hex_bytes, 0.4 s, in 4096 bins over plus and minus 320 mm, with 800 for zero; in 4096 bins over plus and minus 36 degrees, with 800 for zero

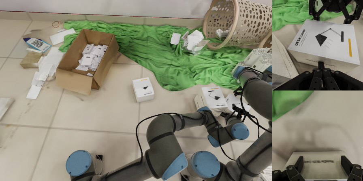R 729 1003 522, -15 98 -15, 69 0 -72, 88. L 621 996 422, 37 71 60, 85 0 -52, 0. Camera 1048, 0 85 53, 100 0 0

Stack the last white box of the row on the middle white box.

7EE80080580080080001380C804810800800800FFA
